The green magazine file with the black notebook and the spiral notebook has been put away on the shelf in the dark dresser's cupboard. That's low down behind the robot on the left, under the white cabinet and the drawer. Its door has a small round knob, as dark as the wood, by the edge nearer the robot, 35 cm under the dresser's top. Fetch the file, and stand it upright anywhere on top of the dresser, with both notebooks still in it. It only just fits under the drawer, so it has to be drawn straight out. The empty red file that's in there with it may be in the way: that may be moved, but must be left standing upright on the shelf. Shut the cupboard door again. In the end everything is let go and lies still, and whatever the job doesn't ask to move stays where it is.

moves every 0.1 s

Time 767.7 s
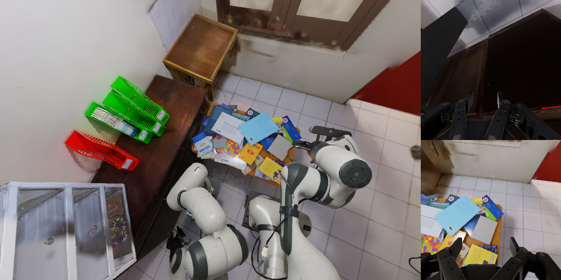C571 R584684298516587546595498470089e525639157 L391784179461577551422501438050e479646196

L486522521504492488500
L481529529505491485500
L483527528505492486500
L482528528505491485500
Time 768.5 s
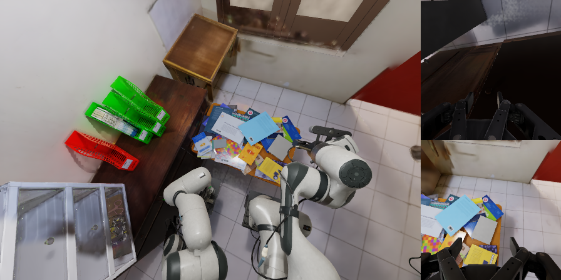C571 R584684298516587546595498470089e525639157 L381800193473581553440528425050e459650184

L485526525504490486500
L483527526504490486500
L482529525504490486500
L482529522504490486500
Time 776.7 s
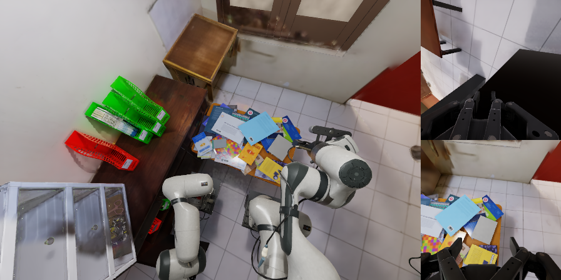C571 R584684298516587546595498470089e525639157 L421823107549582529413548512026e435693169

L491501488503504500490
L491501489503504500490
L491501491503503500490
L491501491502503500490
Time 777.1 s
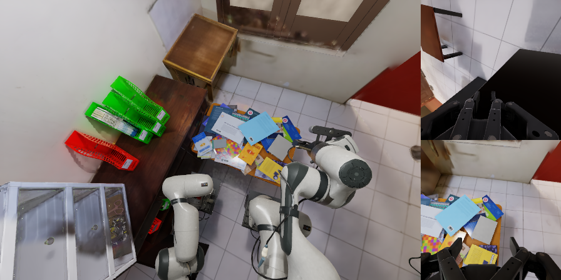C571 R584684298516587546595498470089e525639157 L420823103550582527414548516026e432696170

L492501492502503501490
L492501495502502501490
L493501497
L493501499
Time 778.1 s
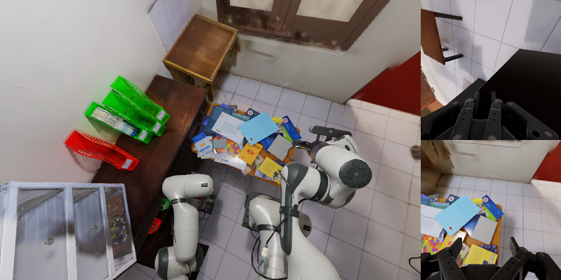C571 R584684298516587546595498470089e525639157 L419823101551582526414548518026e431698170

L494501501
L494501502
L494501502
L494501502
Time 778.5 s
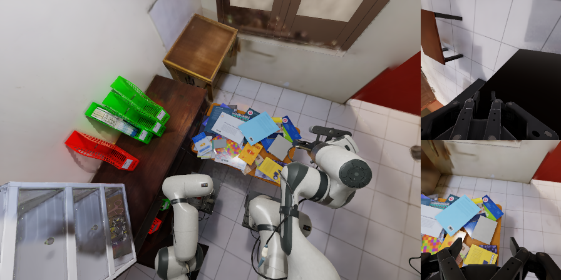C571 R584684298516587546595498470089e525639157 L419823101551582526414548518026e431699170

L494501502
L494501503502500501514
L494501503502500501512
L494501503502500501512
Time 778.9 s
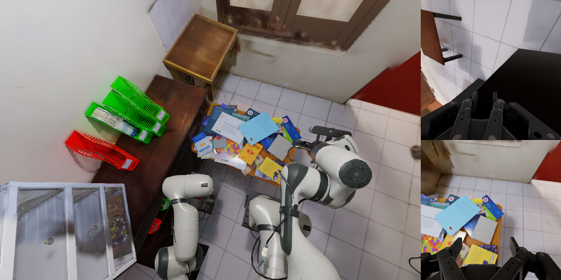C571 R584684298516587546595498470089e525639157 L418823101551582526414547518033e430699170

L497500502502500500505
hold
hold
hold
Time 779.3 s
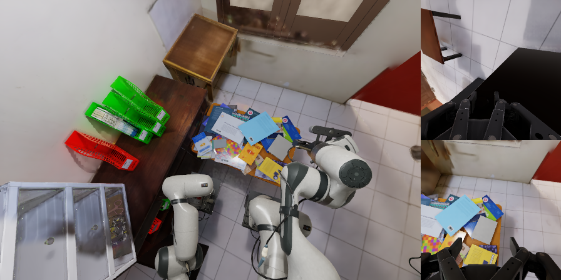C571 R584684298516587546595498470089e525639157 L418823101551582527414547519038e430700170

hold
hold
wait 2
L498487496
L497475492
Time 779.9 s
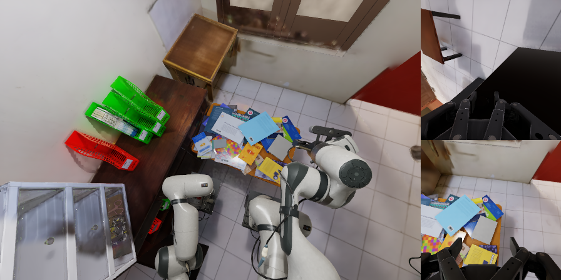C571 R584684298516587546595498470089e525639157 L418822101551582528414547519038e430700170

L495454490500498501500
L495435488501496502500
L497420492501493503500
L504411496502491502500
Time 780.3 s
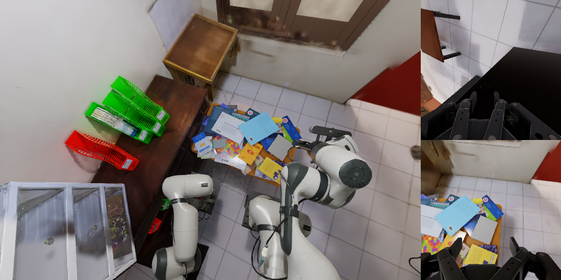C571 R584684298516587546595498470089e525639157 L411807098546584530411543516038e429694170

L508410503502489503500
L509413511503488504500
L506425523504483505500
L502435533504479506500
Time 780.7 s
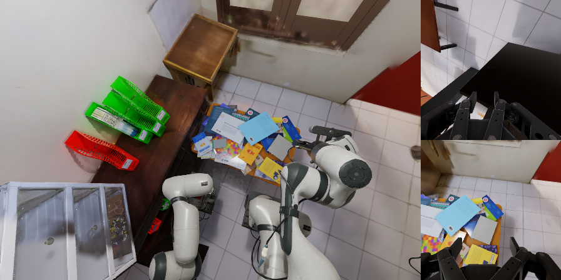C571 R584684298516587546595498470089e525639157 L406783098535586537407535506038e434681170

L499456542505476507500
L497472547505475507500
L497486551505474507500
L495495552505474507500
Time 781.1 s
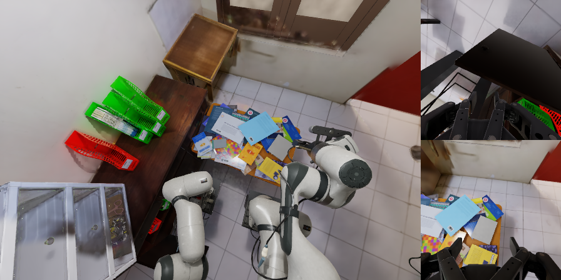C571 R584684298516587546595498470089e525639157 L399773107514586548404524486038e444673172

L493500551504473507500
L493501551504473507500
L492502552504472507500
L491503552504472507500
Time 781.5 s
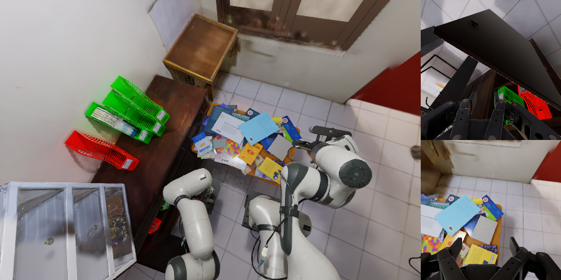C571 R584684298516587546595498470089e525639157 L391772118491584553408513464038e456669175

L489507553505472506500
L487510553505472506500e551480526
L485515553505472506500e547485525
L482518552506472506500
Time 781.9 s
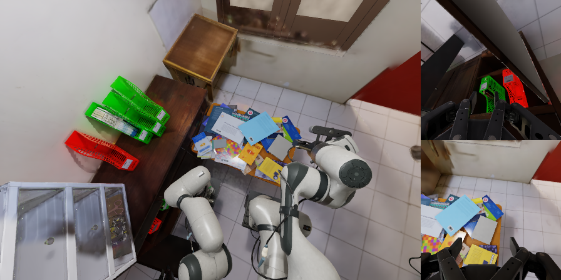C571 R584684298516587546595498470089e525639157 L383773127471580552416506445038e467666179

L489517544505478504500
L487519542506479504500
L483521541506478505500
L485519536506480504500
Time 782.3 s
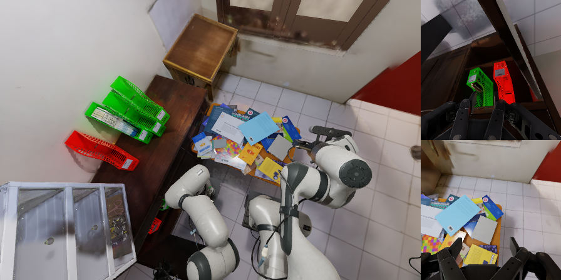C571 R584684298516587546595498470089e525639157 L375776136455576547429501430038e475667182

L483521539507479506500
L480523540507477507500
L485521536507479506500
L485523538508479506500
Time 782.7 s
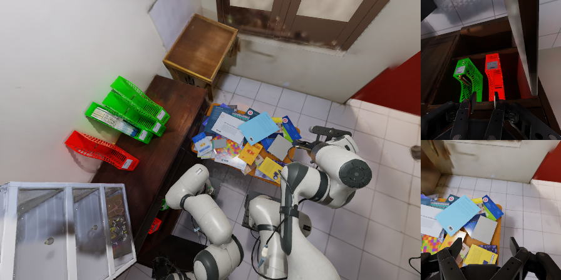C571 R584684298516587546595498470089e525639157 L367779141443571541439498420038e480670184

L487523537508479506500
L488523536507479505500
L495520532507484503500
L497518530507486502500
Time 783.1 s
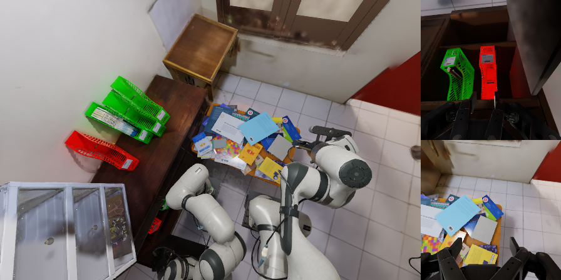C571 R584684298516587546595498470089e525639157 L359782147432565534452496412038e483675185

L500517526506487502500
L501516525506487501500
L503516525506488501500
L504516525506489501500
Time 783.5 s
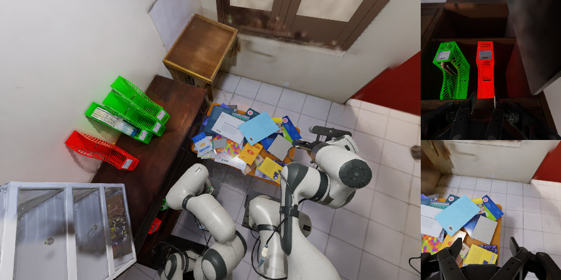C571 R584684298516587546595498470089e525639157 L355783150427562530459496409038e485678185

L506515524506490500500
L506515523506490500500
L506515523506490500500
L507515522506491500500
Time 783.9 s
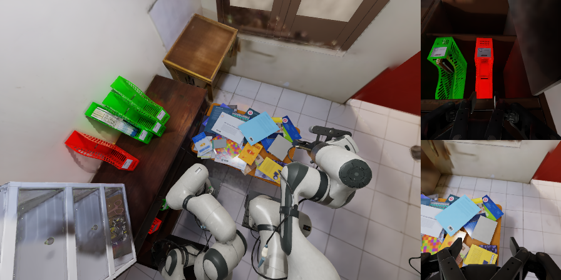C571 R584684298516587546595498470089e525639157 L352785152424559527464496407038e485681185

L509514521505492499500
L512513519505493499500
L513512518505494498500
L515511517505495498500
